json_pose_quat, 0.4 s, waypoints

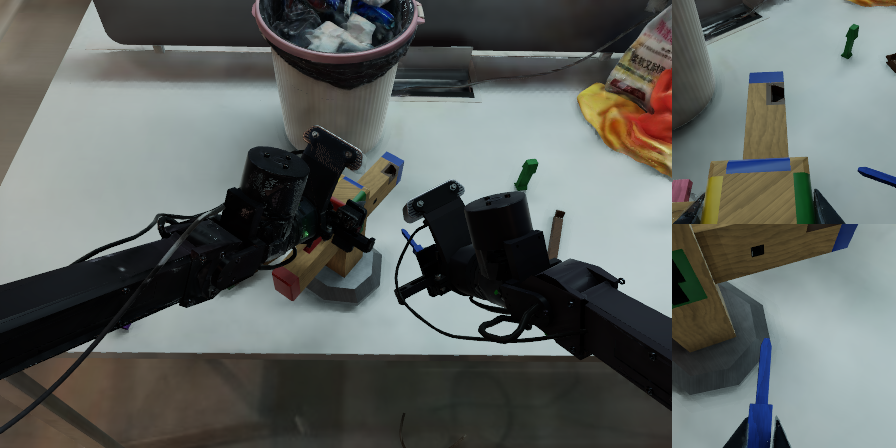R 373 -97 133, 59 38 -71, 53 -85 0, 10. L 421 18 190, 73 -48 -48, -55 -84 1, 48. Camera -2 12 716, 58 2 -81, 6 -100 2
{"right": {"position": [0.373, -0.097, 0.133], "rotation": [0.107, -0.888, -0.256, -0.366], "gripper": 0.010}, "left": {"position": [0.421, 0.018, 0.190], "rotation": [0.148, 0.825, -0.244, 0.487], "gripper": 0.048}}

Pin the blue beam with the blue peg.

{"right": {"position": [0.379, -0.081, 0.139], "rotation": [0.111, -0.886, -0.264, -0.365], "gripper": 0.000}, "left": {"position": [0.422, 0.019, 0.189], "rotation": [0.163, 0.816, -0.277, 0.480], "gripper": 0.034}}
